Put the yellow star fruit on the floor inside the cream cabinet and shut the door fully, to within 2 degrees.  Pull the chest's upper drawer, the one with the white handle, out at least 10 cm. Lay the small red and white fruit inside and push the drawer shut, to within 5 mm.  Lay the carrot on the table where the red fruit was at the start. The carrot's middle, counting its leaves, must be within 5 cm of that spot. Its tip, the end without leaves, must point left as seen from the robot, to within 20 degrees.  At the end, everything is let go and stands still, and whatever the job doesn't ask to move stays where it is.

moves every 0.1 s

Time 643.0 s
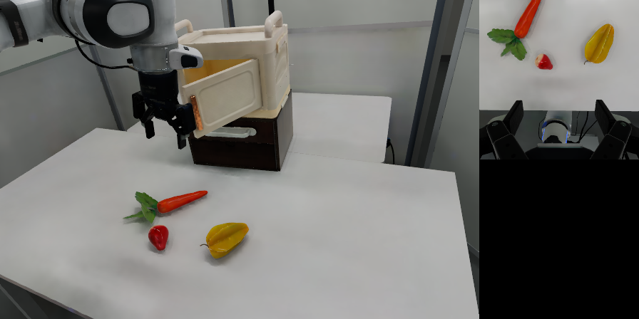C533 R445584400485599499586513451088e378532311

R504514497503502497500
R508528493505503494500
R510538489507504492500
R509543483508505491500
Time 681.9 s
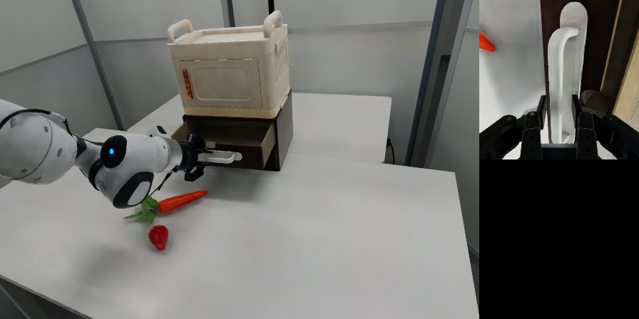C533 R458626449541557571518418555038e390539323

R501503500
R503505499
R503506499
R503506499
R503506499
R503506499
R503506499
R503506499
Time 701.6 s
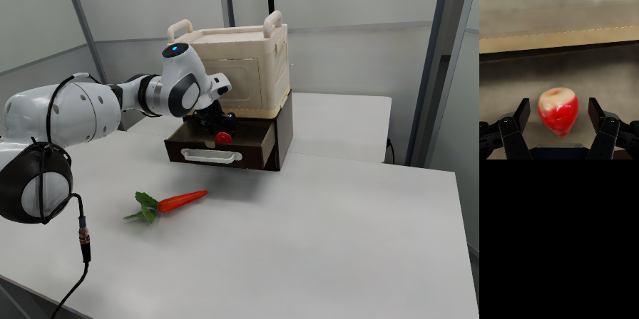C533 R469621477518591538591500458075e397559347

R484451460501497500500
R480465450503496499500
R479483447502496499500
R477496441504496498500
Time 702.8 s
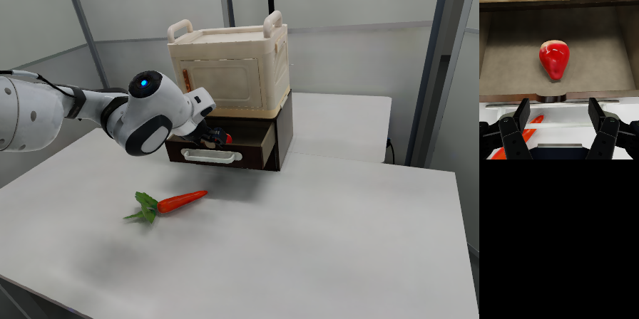C533 R462616452520578559594502465075e384536323

R497521515502496496500
R503508532500497497500
R507503544500497498500
R506501538500497498500
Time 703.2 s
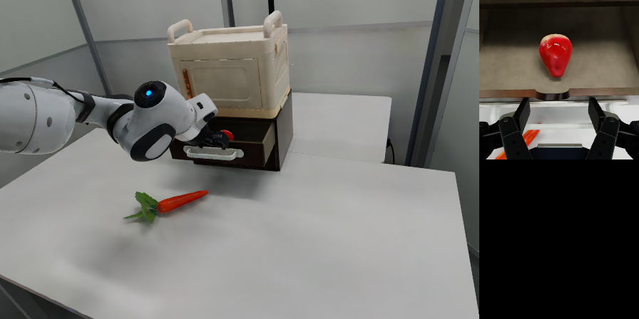C533 R463621458521576561594501467075e386540328

R508501541
R510502544
R507501535
R508501539
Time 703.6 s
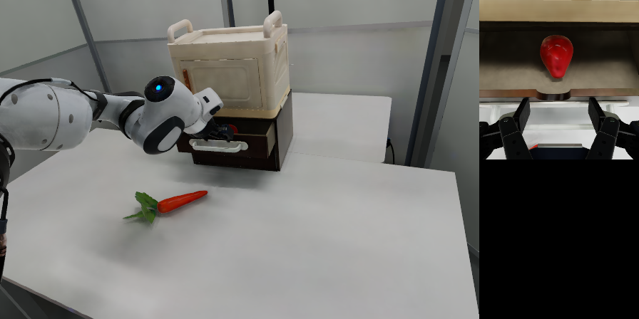C533 R466621468521575562595500467075e390545335

R509501541
R507501533
R507502534
R507502532
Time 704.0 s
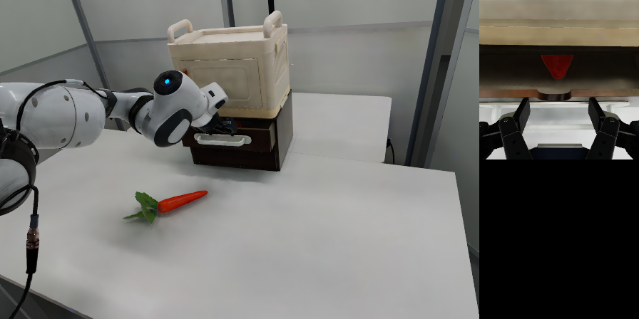C533 R468621476521575562595500468075e392550341

R506502528
R505502526
R504502523
R503502519
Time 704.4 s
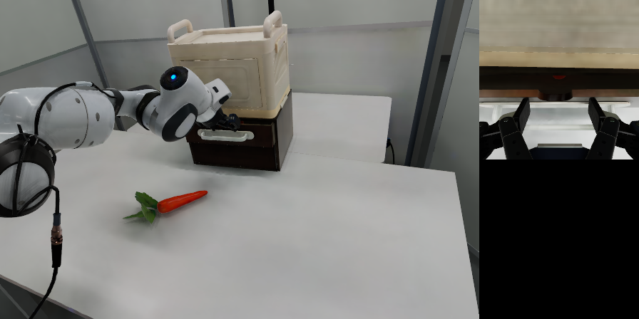C533 R471621484521575562595500468075e394556346

R503502516
R503502514
R502502512
R502502511
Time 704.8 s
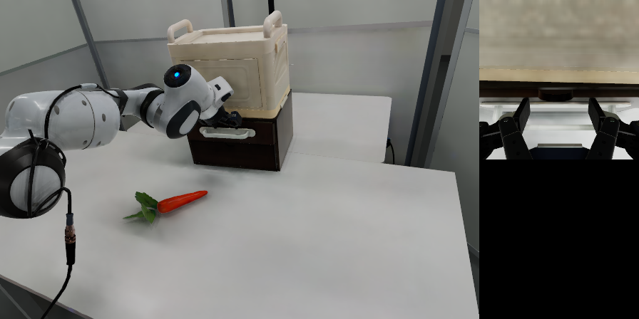C533 R472621488521575563595500468075e395560349

R502502510
R501502509
R501502506
R500502503
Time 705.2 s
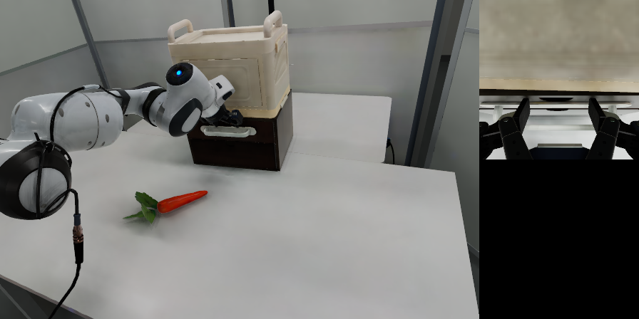C533 R472621490520575562595501468075e396562351

R499503502
R499503502
R499503502
R499503502
R499503502
R499503502
R499503500
R498503498
R497503495
R496503493
R491499479495502501500
R486496465493504502500
